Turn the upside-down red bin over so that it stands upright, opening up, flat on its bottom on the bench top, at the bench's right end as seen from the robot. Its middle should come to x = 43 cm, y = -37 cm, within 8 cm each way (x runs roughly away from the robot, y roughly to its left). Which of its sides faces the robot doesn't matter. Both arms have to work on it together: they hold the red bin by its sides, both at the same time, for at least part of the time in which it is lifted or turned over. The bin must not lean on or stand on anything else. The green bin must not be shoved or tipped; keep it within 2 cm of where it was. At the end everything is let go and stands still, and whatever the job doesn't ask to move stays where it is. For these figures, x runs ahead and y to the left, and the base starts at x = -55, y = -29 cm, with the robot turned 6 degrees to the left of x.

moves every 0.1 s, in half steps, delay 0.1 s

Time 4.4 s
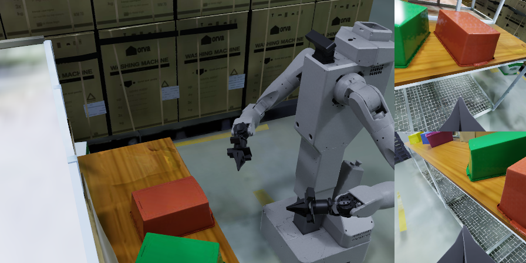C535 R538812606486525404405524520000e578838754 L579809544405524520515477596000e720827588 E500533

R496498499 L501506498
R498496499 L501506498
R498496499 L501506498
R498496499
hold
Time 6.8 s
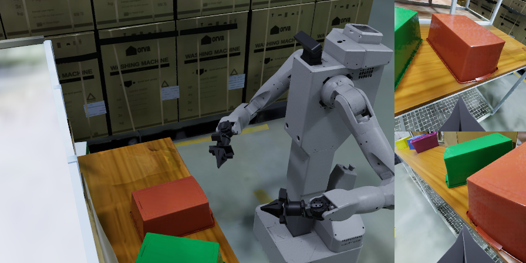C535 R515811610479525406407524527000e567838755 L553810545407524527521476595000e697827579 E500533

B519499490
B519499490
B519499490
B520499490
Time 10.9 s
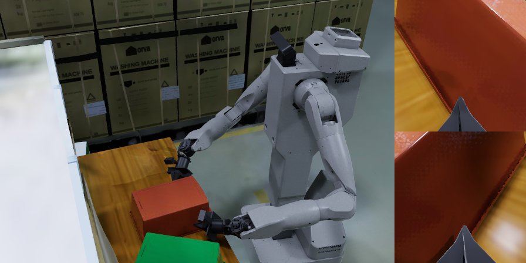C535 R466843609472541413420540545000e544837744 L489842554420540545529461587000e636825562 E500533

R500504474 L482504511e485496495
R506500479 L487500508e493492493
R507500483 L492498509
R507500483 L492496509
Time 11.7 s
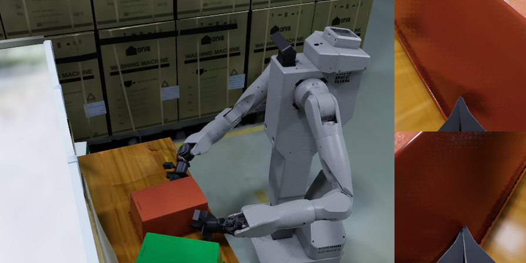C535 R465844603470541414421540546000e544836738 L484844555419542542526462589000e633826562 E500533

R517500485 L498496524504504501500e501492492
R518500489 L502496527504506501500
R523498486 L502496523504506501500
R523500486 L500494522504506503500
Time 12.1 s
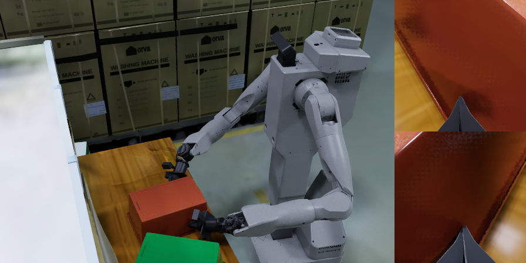C535 R464844603469541414421538547000e542835738 L484844556419543541525462589000e633824561 E500533

R523500486 L500494522504506503500
R520500487 L503496521504506501500
R520500487 L503496521504506501500
R520500487 L501496520504504503500
R521498485 L501496520504504503500
R520498487 L501496520504506501500
R520500487 L501496520506506501500
R520500487 L501496520506506503500
R520500487 L501496520504506503500
R520500487 L501496520504504501500
R520498487 L501498520504504501500
R521494485 L501492520506504503500
R521490483 L500488522506504503500
R521470485496498497500 L500468522508502503500
R521450485492500497500 L498450522509502506500
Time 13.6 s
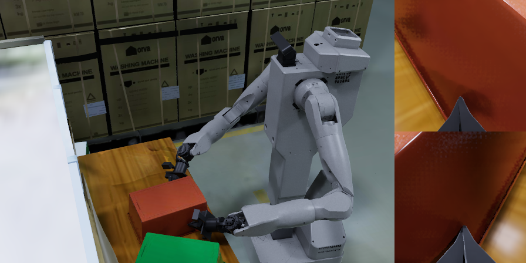C535 R464844603469542415421538548000e542835738 L484844556419543541524461589000e633824561 E500533

R521414483486500498500 L497418520511500510500e503490492
R521392481484500497500 L497402516511498508500e504486488
R521378483482500497500 L497394520511498508500
R521370485480500499500 L494390523511498510500
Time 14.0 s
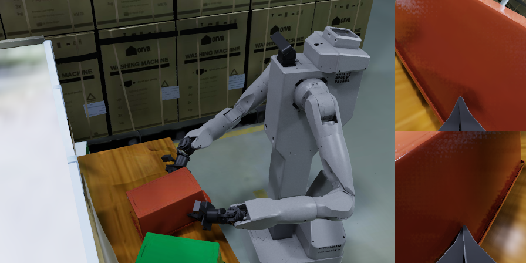C535 R464833605466540415425542550000e543835738 L484829558417537541523457587000e634824561 E500533

R517380495482502499500 L491398531512500510500e492488488
R514396502484502497500 L489410539513502508500e491480482
R515404505484500497500e489492502 L491416543509504506500
R519412505484498497500e487490508 L487410540509504508500
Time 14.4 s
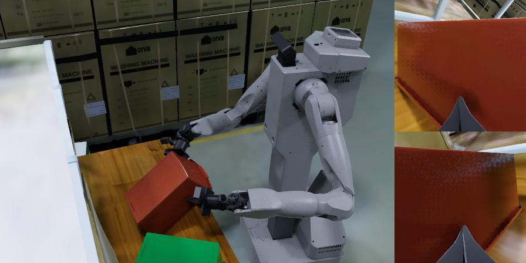C535 R462812608460532414428547551000e542835736 L482812561414531540522452585000e632822559 E500533

R514420514486498500500 L484414548511506510500e483478481
R507420519488498500500 L486428557513506508500e488468474
R513428518488496500500 L489440555507508505500
R517432517488496500500e482488521 L488430549505508507500
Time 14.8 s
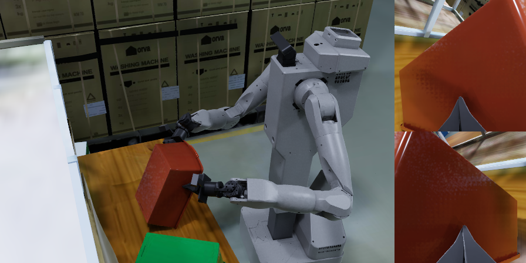C535 R459799614457527414431551551000e541834739 L478799566412526540522448583000e629818556 E500533

R513440520490498498500e479484527 L485436552509506508500e481470479
R506444523492498501500 L486444557509508508500e486462473
R513456506491494503500 L497468542504510503500
R525472486494490501500 L501472518501506504500
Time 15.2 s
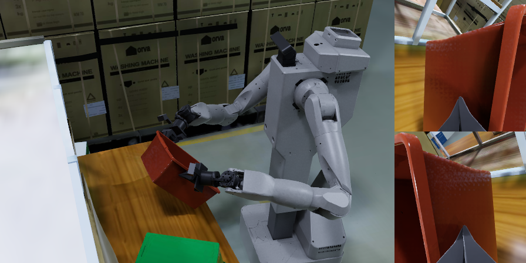C535 R457791621453524415433553552000e539832743 L475790573412523542525446581000e626814553 E500533

R526486480496490499500 L504486515504504503500
R523488482496492499500 L503492517
R523488482496492499500 L503492517504506503500
R523488482496492499500 L503492517502506502500
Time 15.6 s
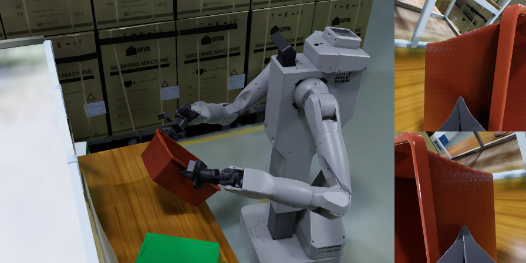C535 R457790622454523414432553551000e538832744 L475788573412522542525447581000e625812552 E500533

R523488482496492499500 L503492517502506502500
R523488482496492499500 L503492517504506503500
R523488482496492499500 L503492517504506501500
R523488482496492499500 L503492517504506501500
R523488482496492499500 L503492517504506503500
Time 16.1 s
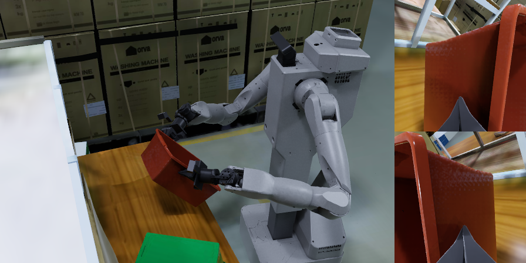C535 R457790622454523414432553551000e538832744 L475788573412522542525447581000e625812552 E500533

R523488482496492499500 L503492517504504503500
R523488482496492499500 L503492517504504503500
R519488509496494499500 L500494535504506503500
R514488535496496499500 L498494550504508501500
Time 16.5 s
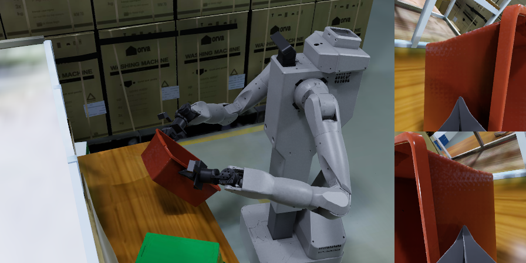C535 R457790622454523414432554551000e538832745 L475788573412522542525447581000e625812552 E500533

R509488558 L491492576504510501500e485488493
R503494565496498499500e498496571 L488490585504510503500e479486492
R504496563496500499500e498492575 L488484583502510502500
R508496562 L487474579503508505500
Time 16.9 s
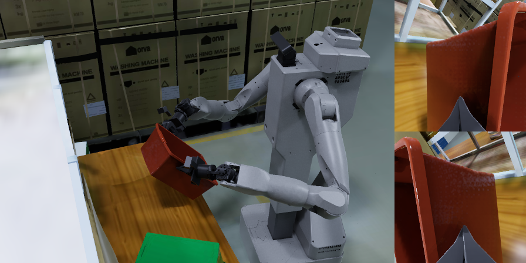C535 R456789634453523415434555551000e539832754 L472791585414523545527446580000e622812552 E500533

R504492563498500500500 L484476581505508505500
R502492563 L484484583506508503500e464508510
R502498563498500500500e507490568 L482486582504508503500e462504508
R504500563498500500500e506486574 L484482581502508502500
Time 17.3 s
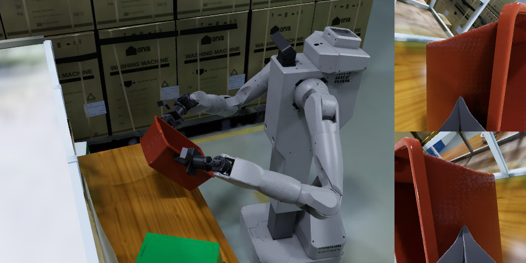C535 R454788648450522416435555553000e540831766 L469791599415523547529445578000e615815555 E500533

R504496561498500500500 L485476579503508505500
R500494563 L482482582506510503500
R498496562496500499500 L480490584504508503500
R500500563496500497500 L478490582504508503500
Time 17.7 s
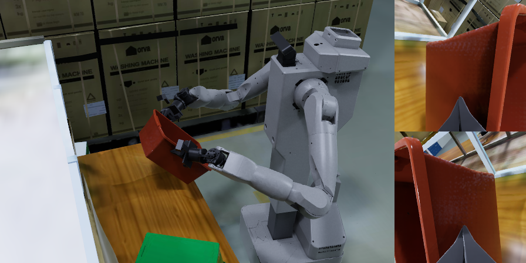C535 R452789663448522418437555555000e543829779 L465790612417523550531445577000e607817558 E500533

R498502560e513480565 L477490579506508501500e451510524
R496504560498500498500e511474567 L475490579506508501500e449506524
R494502558 L475486577506508503500
R487502555498500500500 L469490574506508503500
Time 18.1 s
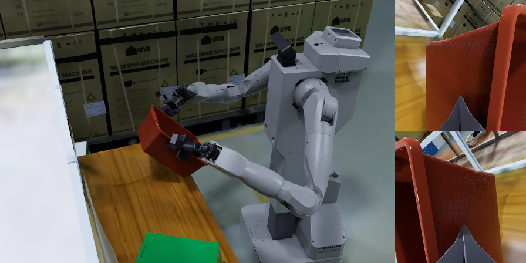C535 R449791677446524419440557557000e546827790 L460792626419524553533444576000e599820563 E500533

R481508554496500497500 L463500573504508499500
R479516551 L462506571504506499500
R469526537499500496500e499482528 L456512557504506499500
R460534524501500494500e489480514 L448520544507506497500e450500532
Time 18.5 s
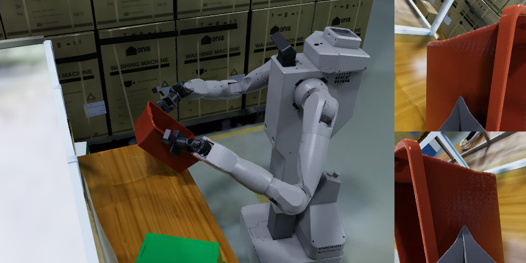C535 R443794688444524421443558558000e548824797 L452795637420525555534443575000e589823570 E500533

R470522509 L459514530507504497500e463494518
R463504494497496495500 L453504514505504497500
R450504482497496495500 L441504502505504497500
R445504479499498496500 L440506498505502497500
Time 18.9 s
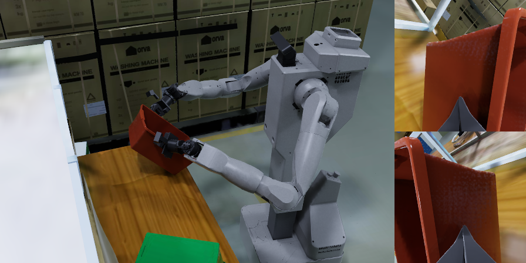C535 R434801692445528421446560559000e546821797 L443801641422527557533440573000e581822574 E500533

R447510479499498496500e460480471 L441512498505500495500
R444518481499496494500e460476473 L439522500503502494500
R440520484499498494500 L437526502503502494500e450478520
R442524484499500494500 L439530502503502492500e454476519
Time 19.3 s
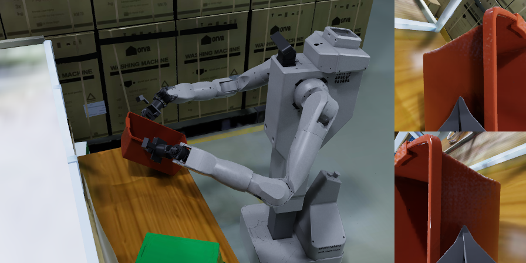C535 R423808690447531421449563559000e539819791 L431807638424530557530438572000e573820579 E500533

R447530479499498494500 L440530498503500494500
R449532479499496494500 L440530494503500494500
R450538484501498494500e467478466 L447540501503500492500
R454542484501500494500e469478466 L451544502503500492500
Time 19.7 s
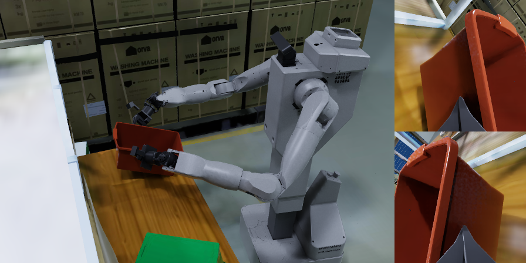C535 R412817688449534421452565559000e533816784 L420816636425534557526435572000e565817583 E500533

R455540489499500494500 L453544504505502495500
R460538487499500494500 L457546503503502494500e463482526
R462542486501500494500 L461546504503500494500e465482525
R472532485 L469532501503500496500
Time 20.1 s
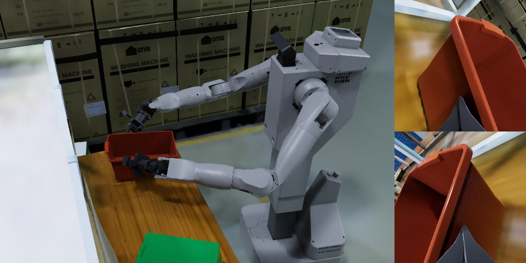C535 R404829687451538422456567560000e528814777 L412828635428537558523433571000e559815588 E500533

R480522487499498496500 L477524502503500496500
R490514498 L488520498
R496508510 L497514491
R496504534 L507510469
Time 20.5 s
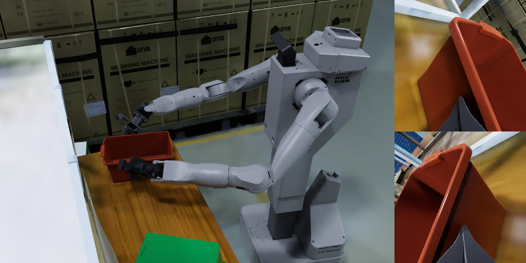C535 R400831686452537421457569558000e525812773 L408830634428536559523431569000e555813590 E500533

R493502552e500484535 L509508449
R489500555e500482536 L507508446
R479478576504506503500 L505488424496494499500
R473450587501504504500 L507470412496496499500e514470452
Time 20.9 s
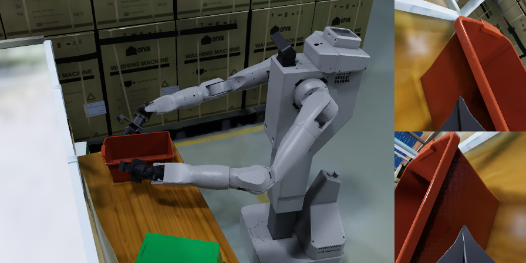C535 R402834690455538419457569557000e526811777 L410830631430536562524430568000e557812588 E500533

R476462569504504503500 L504476430496496499500e509474461
R483480542504506503500 L496484451494494499500
R491496515 L494494477496494499500
R497504506 L496506497
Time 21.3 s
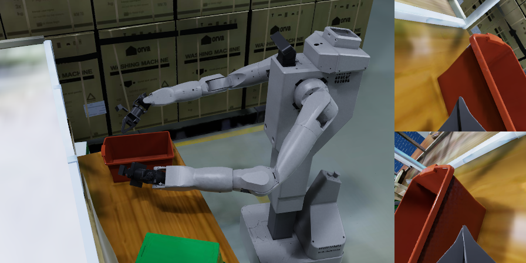C535 R398826700453537420456569558000e525807782 L411826620429536560523431568000e559808582 E500533

R497506508 L497506495
R494504511 L498508489
R494500509 L498506488
R497500508 L500504490
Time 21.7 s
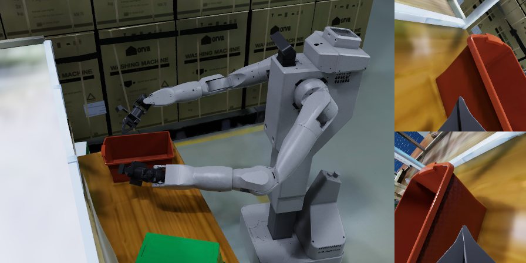C535 R398827700453538420456569558000e526808782 L411826621429537560523431569000e558808582 E500533

R497500504 L499502494
hold
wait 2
R501478508500500500540 L503478492500500500540
R502456514500500502540 L506456487500500502540
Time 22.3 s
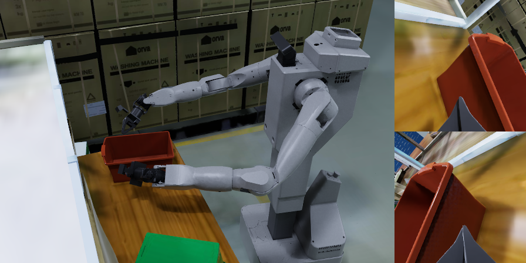C535 R398827700453538421457568559005e526807782 L411826621429537560522432569004e559808582 E500533

R511428522499502506540 L514428486499500506540
R516410527501504508540 L521414481496498510540
R529408523500502512540 L533408485496496513540
R537418520501502516532e522484562 L542414491495494515532
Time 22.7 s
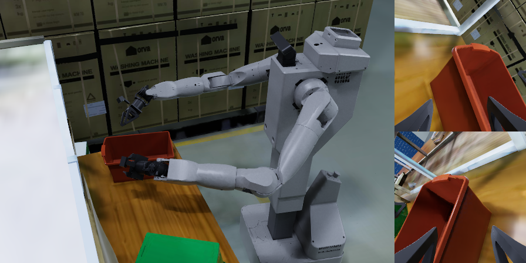C535 R400813704449536422455566560066e527806788 L414812619426535558524434571066e562807577 E500533

R538440512500504514516e525488559 L543438499496496513516e540490454
R534456514502504511505 L538460502494498509505e535488461
R521476508501502506500 L520480499495498505500
R510496504 L505486495
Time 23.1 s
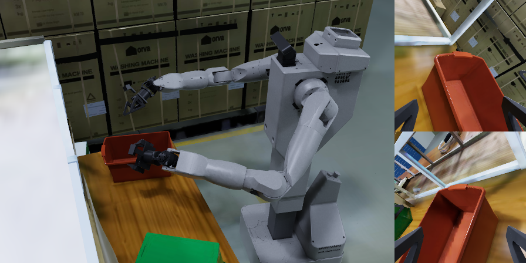C535 R406800706444532423451561561089e531803797 L421800619422530555528438573089e568805570 E500533

hold
hold
hold
hold
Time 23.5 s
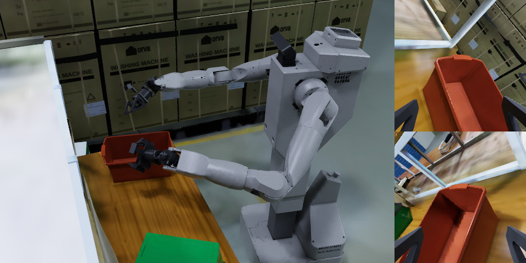C535 R407800706444531423450561562089e532803798 L422798618422530555528438573089e569805569 E500533

hold
hold
hold
hold
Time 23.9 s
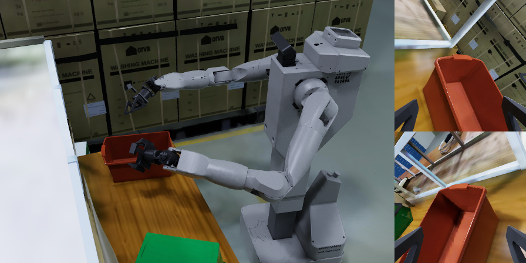C535 R407800706444531423450561561089e532803798 L422798618422530555528438573089e569805569 E500533

hold
hold
hold
hold
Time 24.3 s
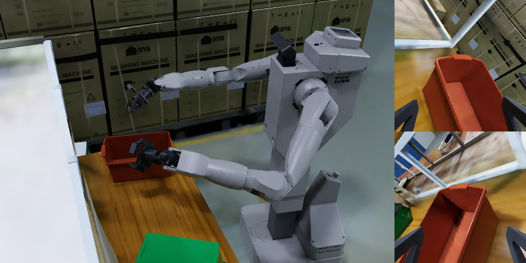C535 R407800706444531423450561561089e532803798 L422798618422530555528438573089e569805569 E500533

hold
hold
